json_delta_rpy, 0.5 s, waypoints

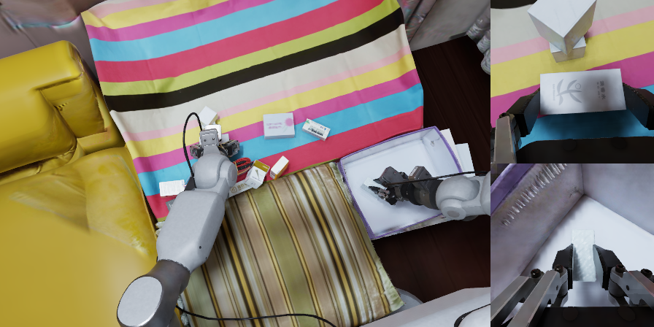R 381 -183 -39, 41 29 -86, 58 -81 0, 24. L 627 211 17, 49 -10 -87, -20 -98 0, 83. Camera 196 259 1363, 25 -8 -97, -32 -95 0

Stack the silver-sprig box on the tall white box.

{"right": {"position": {"x": 0.4, "y": -0.2, "z": -17.8}, "rotation": {"roll": -0.2, "pitch": 0.1, "yaw": -0.1}, "grip": 0.47}, "left": {"position": {"x": -0.4, "y": -0.8, "z": 5.9}, "rotation": {"roll": -0.1, "pitch": -0.1, "yaw": -0.4}, "grip": 0.68}}
